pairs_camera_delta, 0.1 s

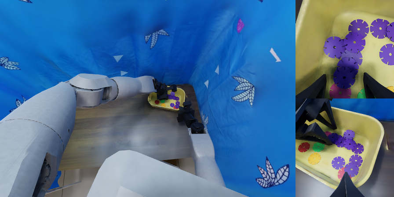R 208 61 941, -25 -51 82, 97 -20 16, 0. L 133 -22 1034, 50 28 82, 4 94 -35, 52. Base. Head 20 66. Camera 967, 0 -39 -92

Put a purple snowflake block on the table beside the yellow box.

R: position x=+0 y=+3 z=+1 rotation rx=-1.3 ry=+0.2 rz=+0.1 | L: position x=+0 y=+2 z=+5 grip=+1 | base forward=+0 left=+0 turn_left=+0.0
